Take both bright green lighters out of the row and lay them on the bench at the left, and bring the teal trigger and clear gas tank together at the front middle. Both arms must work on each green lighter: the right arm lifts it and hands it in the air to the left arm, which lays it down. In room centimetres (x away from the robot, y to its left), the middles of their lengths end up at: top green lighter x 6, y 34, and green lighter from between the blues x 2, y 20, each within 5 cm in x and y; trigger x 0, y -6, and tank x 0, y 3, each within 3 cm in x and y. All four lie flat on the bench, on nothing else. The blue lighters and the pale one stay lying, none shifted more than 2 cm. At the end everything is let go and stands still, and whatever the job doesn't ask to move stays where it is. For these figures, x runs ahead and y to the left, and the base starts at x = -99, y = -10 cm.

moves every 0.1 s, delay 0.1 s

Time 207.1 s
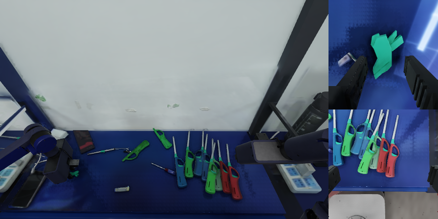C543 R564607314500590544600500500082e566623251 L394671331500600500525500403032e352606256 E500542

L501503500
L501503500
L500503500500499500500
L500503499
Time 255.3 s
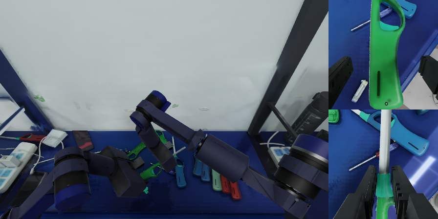C542 R498641332521596516560500420013e560578281 L478636314537588529561500421059e394625254 E500542

R497485498
R499497499
hold
hold
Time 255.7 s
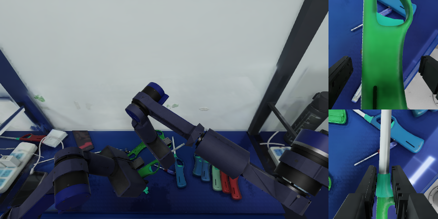C542 R497637331521596517561500421013e559576282 L478636314537588529561500421059e394625254 E500542

L500500500500500500460
L500500500500500500460
L500500500500500500460
L500501500500500500466
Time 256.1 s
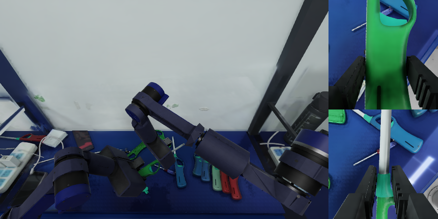C542 R497637331521596516561500421013e559576282 L478636314537588529561500421035e394625254 E500542

L500501500500500500466
L500500500500500500466
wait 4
R499500500500500500525
R500500500500500500525
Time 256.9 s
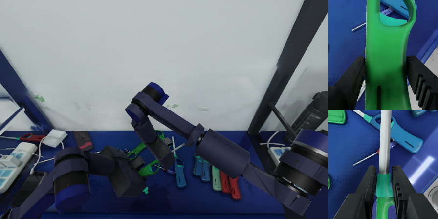C542 R497637331521596516561500421021e559576282 L478636314537588529561501421034e394625254 E500542

R500501500500499500517
hold
hold
hold
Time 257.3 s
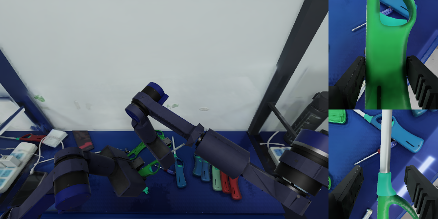C542 R497636331521596516561500421038e559576282 L478636314537588529561501421034e394625254 E500542

hold
R500491500
R500482500
R506480505
R512480509
R514479511
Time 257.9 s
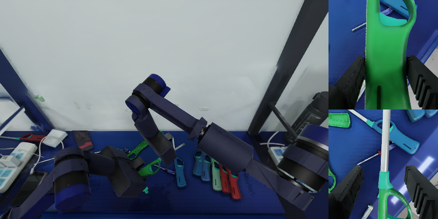C543 R498630332521596517561500421038e560573283 L478636314537588529561501421034e394625254 E500542

R513479511
R507489506
R502498501
hold
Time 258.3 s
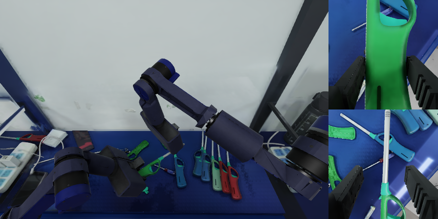C543 R502623336521596517561501421038e563570286 L478636314537588529561501421034e394625254 E500542

hold
hold
L491507501499500499490e493504494
L465523505497499498490e474511479
L432542507495496497490e452517459
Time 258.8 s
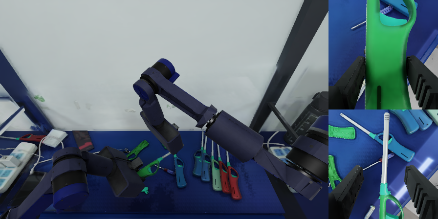C543 R502623336521596517561501421038e563570286 L475639315538588528560499420034e390626251 E500542

L403554504495494496490e436517441
L382556498497494498490e429510428
L373548491500493501490e430498425
L378535485502494503490e438488430
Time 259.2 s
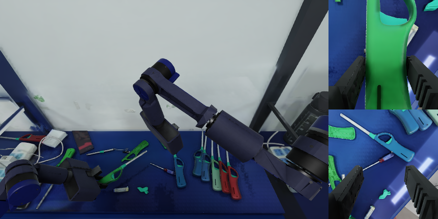C542 R502623336521596517561501421038e563570286 L432659316540587528566493425034e366631227 E500542

L400521484503496505490e452484444
L439509489502497504490e472487466
L477504495e489495487
L496501499
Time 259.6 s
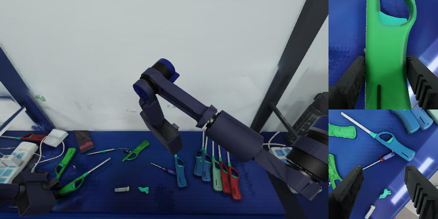C542 R502623336521596517561501421038e563570286 L396667311534588533570499429034e348627207 E500542

hold
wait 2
L501503500
L501504500
L500504500
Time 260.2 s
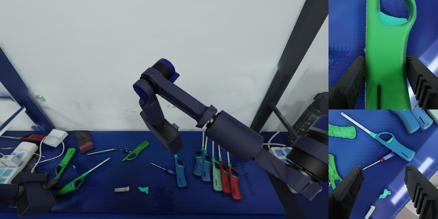C542 R503623336521596517561501421038e563570286 L396667311534588533570500429034e347626207 E500542

L500504500
L501503500
L501503500
L500503501
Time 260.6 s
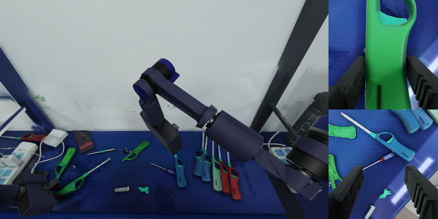C542 R502623336521596517561501421038e563570286 L397668311534588533570500429034e348627206 E500542

L500503501
L501502500
L501502500
L500503500
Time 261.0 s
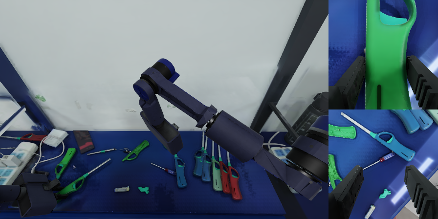C542 R502623336521596517561501421038e563570286 L397669311534588533570500429034e348627206 E500542

L500503500
L501503500
L501502500
L501502500
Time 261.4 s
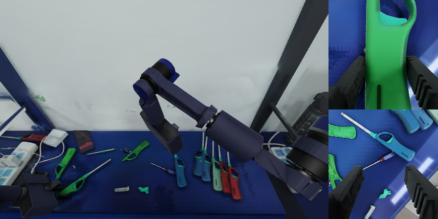C542 R502623336521596517561501421038e563570286 L397670311534588533570500429034e348627206 E500542

L501503501
L500502500
hold
hold
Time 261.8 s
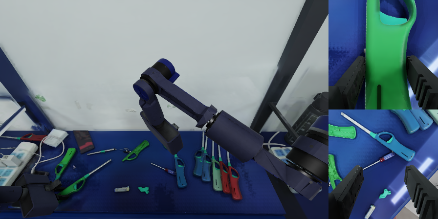C542 R502623336521596517561501421038e563570286 L397671311534588533570500429034e348627206 E500542

hold
hold
L500501500501500500516
L501501500501500499516
L501500500500500500512
